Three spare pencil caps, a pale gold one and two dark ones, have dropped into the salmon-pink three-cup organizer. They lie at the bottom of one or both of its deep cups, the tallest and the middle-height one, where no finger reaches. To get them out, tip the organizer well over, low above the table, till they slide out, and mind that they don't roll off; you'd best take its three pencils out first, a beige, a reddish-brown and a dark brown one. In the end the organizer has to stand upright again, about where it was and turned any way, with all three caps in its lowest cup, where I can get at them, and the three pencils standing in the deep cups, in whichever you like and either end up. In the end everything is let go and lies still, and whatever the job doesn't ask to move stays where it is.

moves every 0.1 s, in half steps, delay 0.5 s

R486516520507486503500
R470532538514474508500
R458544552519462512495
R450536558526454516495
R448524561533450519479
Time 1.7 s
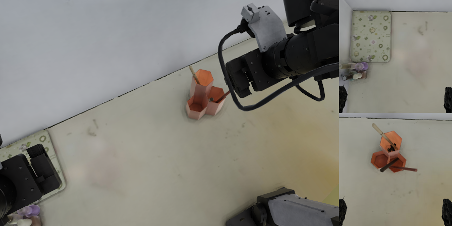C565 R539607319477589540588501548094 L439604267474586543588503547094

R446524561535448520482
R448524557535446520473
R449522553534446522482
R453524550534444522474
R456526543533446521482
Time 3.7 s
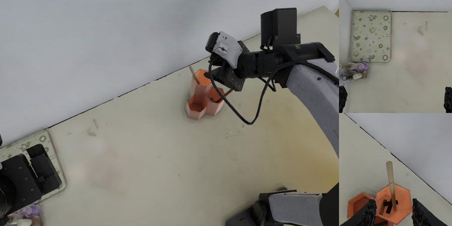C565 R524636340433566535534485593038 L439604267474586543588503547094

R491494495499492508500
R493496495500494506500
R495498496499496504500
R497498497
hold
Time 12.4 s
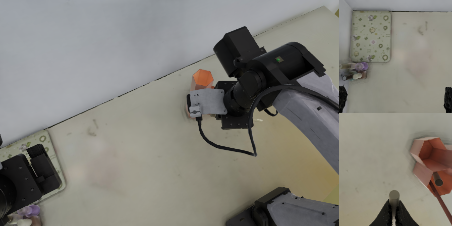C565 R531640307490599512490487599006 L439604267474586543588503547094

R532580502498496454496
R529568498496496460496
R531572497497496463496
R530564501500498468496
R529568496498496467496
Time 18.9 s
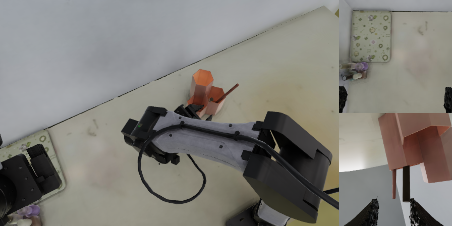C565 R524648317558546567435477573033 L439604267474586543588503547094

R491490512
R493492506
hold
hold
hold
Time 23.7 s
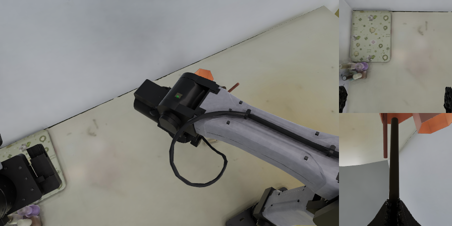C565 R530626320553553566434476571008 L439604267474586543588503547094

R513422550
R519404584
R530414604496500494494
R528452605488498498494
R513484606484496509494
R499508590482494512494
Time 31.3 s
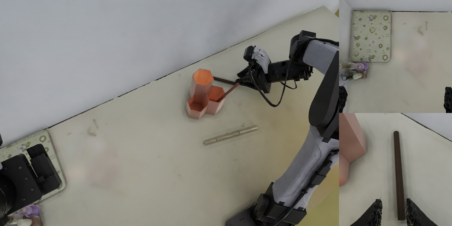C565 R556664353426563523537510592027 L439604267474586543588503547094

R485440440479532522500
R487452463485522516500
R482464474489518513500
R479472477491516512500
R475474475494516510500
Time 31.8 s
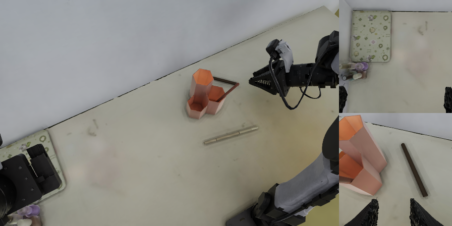C565 R558648339425559531557531576034 L439604267474586543588503547094

R478470485500514506500
R482468495504512506500
R483472500507510505500
R481474499507508505500
R479474498507506505500
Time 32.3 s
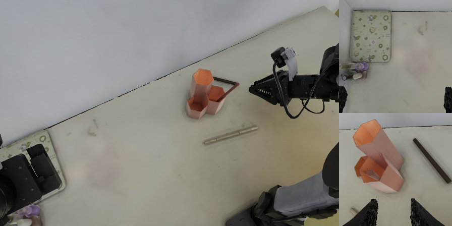C565 R556647332425558532561543566034 L439604267474586543588503547094

R482470502507506503500
R485472505508504501500
R489472506510502502500
R490474509511500500500
R493476508511500500500
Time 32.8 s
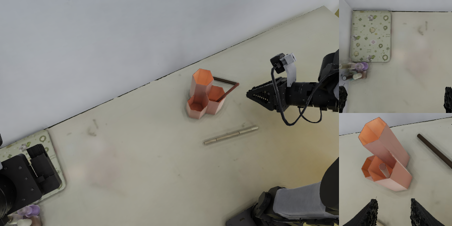C565 R554647329426557535564547560034 L439604267474586543588503547094

R493474508511500500500
R493474508511500500500
R493478508511500500500
R493484506508500501500
R498492506
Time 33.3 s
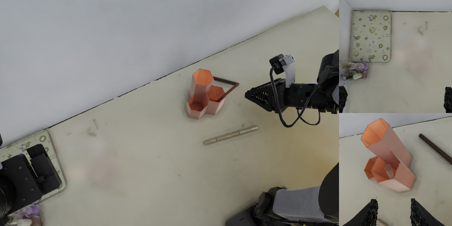C565 R553646328426557536565548559034 L439604267474586543588503547094

hold
hold
hold
hold
R481518510
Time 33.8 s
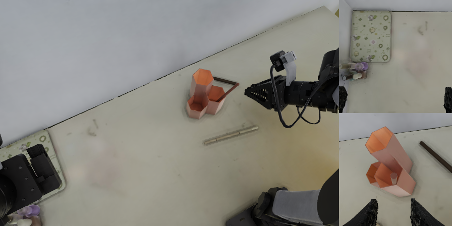C565 R552643329426555538565545561034 L439604267474586543588503547094

R462534520501500498500
R455538523
R467530530504504495500
R487516534507506494500
R497512531505508491500
R501512526504508491500
R501518520502506490500
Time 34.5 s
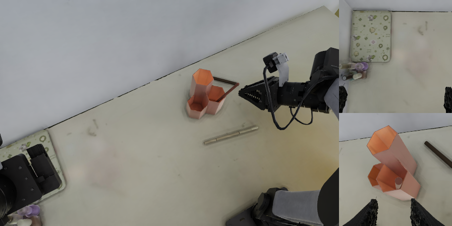C565 R546648329423554535562548562034 L439604267474586543588503547094

R507516516502506490488
R510514513501506492488
R511512511501506492493
R512512509499504491500
R512512509499504491500
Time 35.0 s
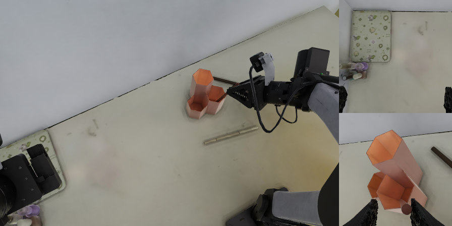C565 R541649333423552537562547563032 L439604267474586543588503547094

R512512509499504491500
R510510508501502492478
R508508507500502494478
R505504504501502496493
R503504503501500498495
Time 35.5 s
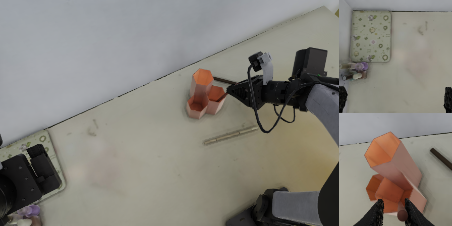C565 R541649333424553538563547562023 L439604267474586543588503547094

R503504503501500498495
R502502501500500500495
hold
hold
R497480507497498490495
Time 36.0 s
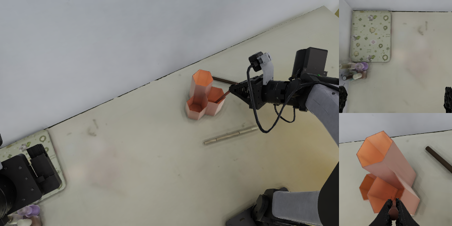C565 R542650334426555539565544561007 L439604267474586543588503547094

R494460515495494481495
R501432520495494479495
R512416513493494484495
R522422498490496492495
R527426491486496497495
R529428486487498499495
R530424488489498502495
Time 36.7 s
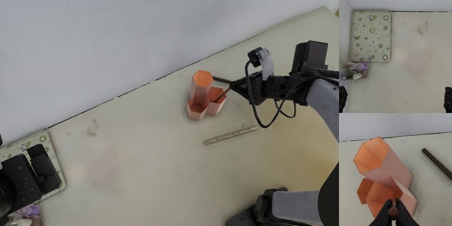C565 R542645338430560539568539563007 L439604267474586543588503547094

R518448481490496503495
R506474479490496505495
R496496473490496505495
R495496479492496505495
R497494486494496504495
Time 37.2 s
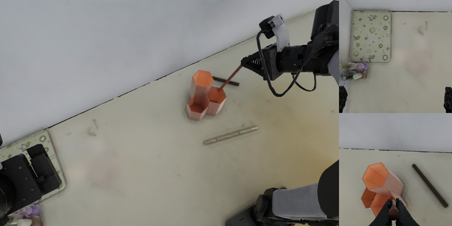C565 R548628343433563539569535563007 L439604267474586543588503547094

R496492488496496505495
R497492492
R498490495
R497490497
R496490500
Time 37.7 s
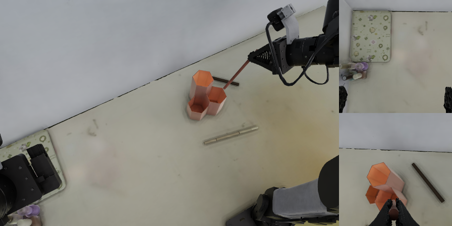C565 R549625341433565536569537562007 L439604267474586543588503547094

R496494500
R497496501
hold
hold
hold
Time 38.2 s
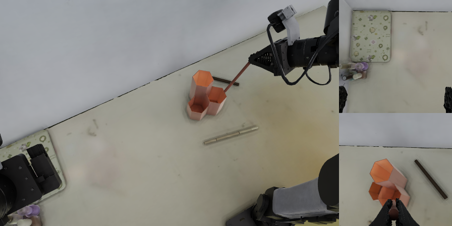C565 R549625340432565534568539562007 L439604267474586543588503547094

hold
R510494502501508496495 L514510525503504499500
R518490505500514494495 L528520549504508500500
R526484506499518491495 L540530573509512499500
R525486503499516491495 L529526563507508498500
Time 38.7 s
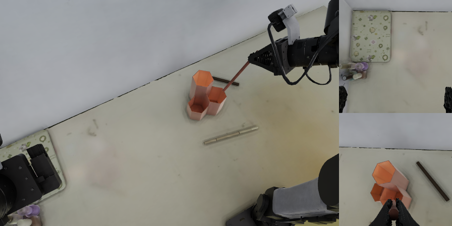C565 R549624340431563534567539563007 L439604267474586543588503547094

R531492503501522487495 L527530564513512499500
R536504501501526486495 L530532567522518498500
R538510502502528484495 L537536570524524499500
R545530500500530483495 L546528574531530497500
R548548504498532482495 L553516579537536497500
R547554505498532482495 L552510572537536497500
R547560507500530483495 L556510571537538497500
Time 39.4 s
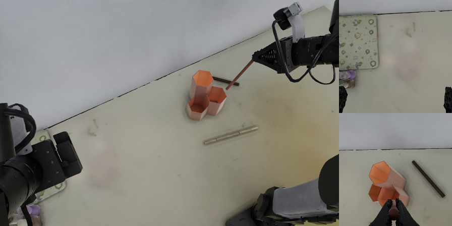C565 R552623341434565539572539557007 L445612276479586546592501539094

R548564510505530482495 L559512574538540496500
R546560509505528482495 L558508567536538497500
R536538512507522483495 L562510567538540496494
R527510515508516486495 L568510569540540496494
R521498512509512488495 L565512564536538497500
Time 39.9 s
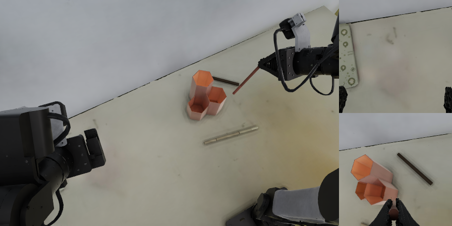C565 R558632340443569545581537546007 L453624286489582557597496524094

R517498507506510490495 L569512565538540496500
R516498504506510490495 L570516568538542496500
R514500501504510491495 L569524561534540496500
R513500501503508493495 L574526559534540496495
R508502501501504496495 L578520558536542495495
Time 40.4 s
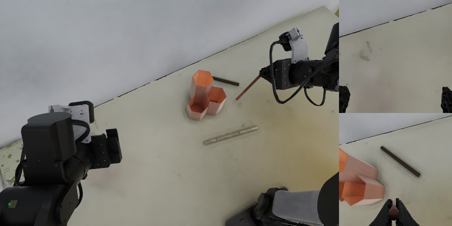C565 R561639340450571549586534539007 L462633294504574567600491504089

R504504501 L573514554536540495500
L577518551536540495500
L579518550538542496500
L577514545536540495500
L580516542536542495500
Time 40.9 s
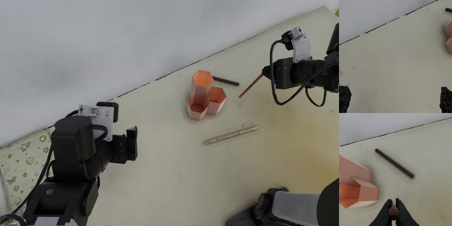C565 R563639341454572552588530537007 L473644303522563574597489481084

L584514539538542496500
L579512533538540496500
L583518528536540495500
L583516528536540495500
L584514526536540495500
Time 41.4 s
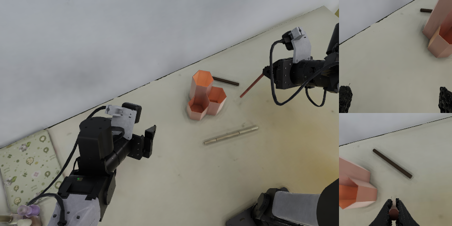C565 R563639341455572552588529536007 L483653309537554575592489463084

L579508524532534495500
L571490527530526494500
L561476530530520494500
L552470531527516496500
L544476526523514496500
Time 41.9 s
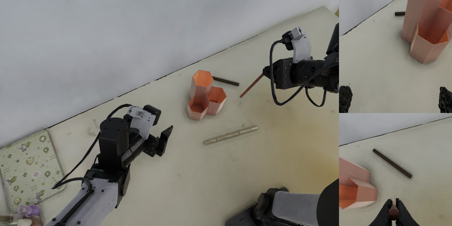C565 R563639341455572552588529536007 L497665313554545571581492443084

L539482522520512497500
L536484518519512496500
L534486517516512498500
L532484517516510498500
L534484517516510498500
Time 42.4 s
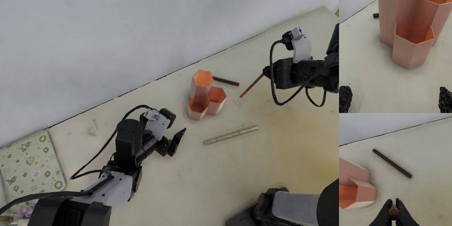C565 R563639341455572552589529536007 L505667316560539570577495436084

L531484514514510497500
L525484514514508497500
L519482512513508499500
L517480511513508499500
L517480511511508498500
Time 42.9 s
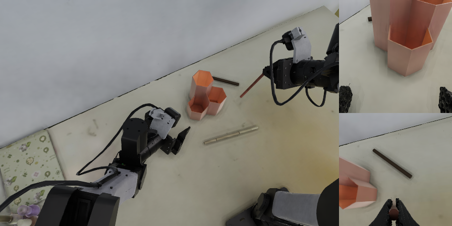C565 R563639341455572552589529536007 L507669317562537569576496435084

L517480511511508498500
L516484508510506497500
L512490502507504498500
L507496498
hold
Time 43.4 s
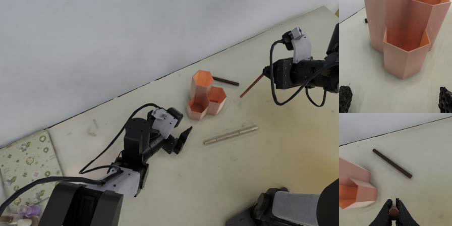C565 R563639341455572552589529536007 L509669318563536569575497434084

hold
hold
L498504499
L498504499
L498504499
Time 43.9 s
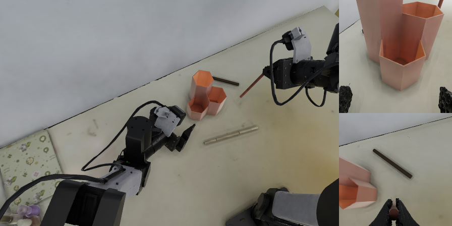C565 R563639341455572552588529536007 L511666319565532569573500432084

L498504499
L498504499
L498504499
hold
L522506515
L548508531500496500500
L545504533
L539506537498494499500
L525508542496490499500
L513512539494488500500
L511518528491490501500
L508520518491492501500
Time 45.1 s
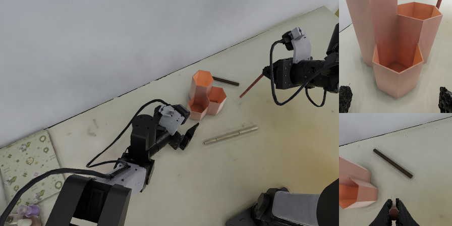C565 R563639341454572552588530536007 L517668321567531568571501430084

L505518519491492501500
L504518519491492501500
L501514513489492500483
L498512510490492498484
L496512505490492498492
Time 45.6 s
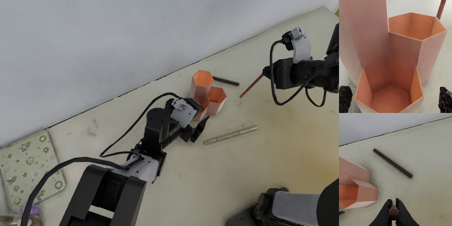C565 R563639341454572552588530536007 L522668327566529569571503430084

L496514505491492501500
L496512505491494501500
L496512505491494501500
L497510503492494499473
L497508503494496500473
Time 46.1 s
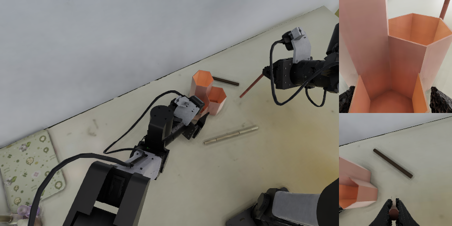C565 R563639341454572552588530536007 L523669328566530569572502430068

L497506501497498501486
L498506499497498501488
L498506499497500501488
L498506499497500501488
L498506499
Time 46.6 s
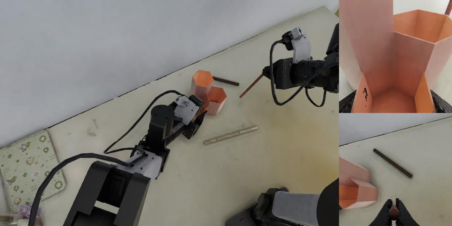C565 R563639341454572552588530536007 L523670329564531570574500432054

L499506497
L499494497
L499484497
L499474497
L497462497
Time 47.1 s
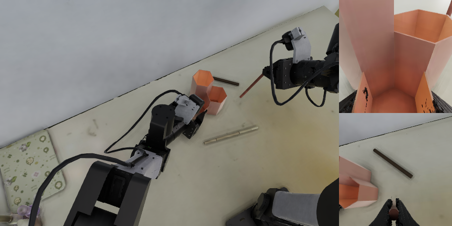C565 R563639341454572552588530536007 L523670329564532570574500432054

L497464497
L497466497
L497468497
L499466497
L499468497
L497468497
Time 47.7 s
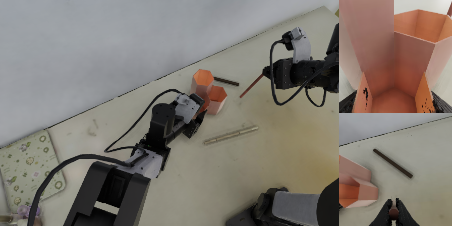C565 R563639341454572552588530536007 L523669329564533569574500432054

L499468497
L500470500505500498490
L499474502508500497490
L500474504510500497490
L500476504510500497490
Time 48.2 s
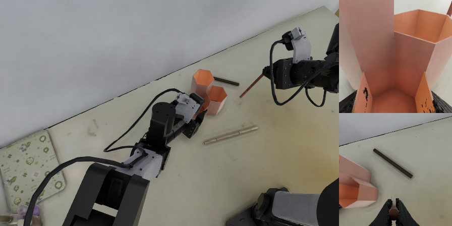C565 R563639341454572552588530536007 L523669329563536569574499433054

L500478504510500497490
L500480504510500497490
L500484504510500497490
L500488504507500498490
L500490504
